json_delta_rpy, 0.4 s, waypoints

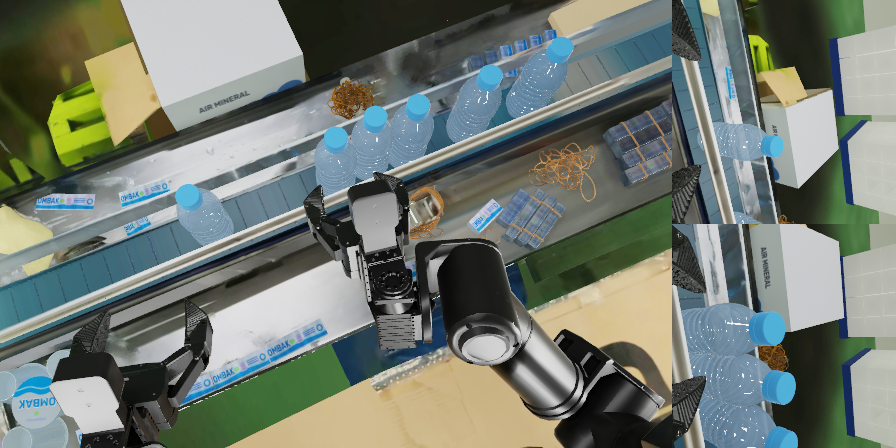R 472 -116 212, 81 -19 -55, -23 -97 0, 76. L 420 181 283, 80 -26 -54, -31 -95 0, 90. Camera 227 24 989, 24 -12 -96, -45 -89 0

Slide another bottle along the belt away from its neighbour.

{"right": {"position": {"x": 2.8, "y": 3.8, "z": 1.4}, "rotation": {"roll": 0.0, "pitch": -0.5, "yaw": 0.0}}, "left": {"position": {"x": 0.0, "y": 0.1, "z": 0.0}, "rotation": {"roll": 0.1, "pitch": -0.1, "yaw": 0.0}, "grip": 0.95}}
